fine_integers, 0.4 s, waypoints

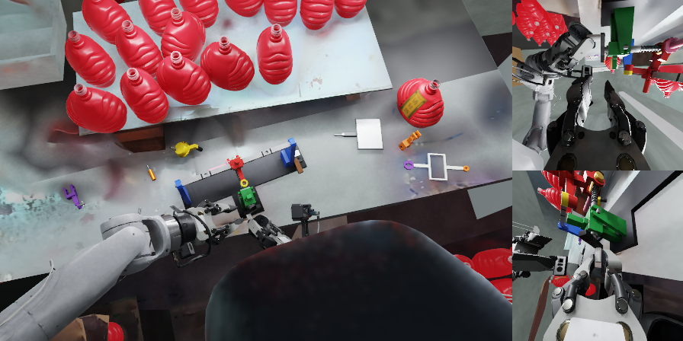R 357 -7 51, 82 54 -20, 11 -49 -86, 11. L 365 31 141, 11 -85 -51, 99 10 6, 20. Camera 163 35 1042, 31 -8 -95, -26 -97 0
35685,-747,5078,-18441,4717,-10429,1122,36526,3058,14114,15105,16191,-8008,1978

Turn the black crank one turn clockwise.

35690,-756,5075,-18446,4723,-10435,0,35226,3128,14450,15102,16219,-8018,2096
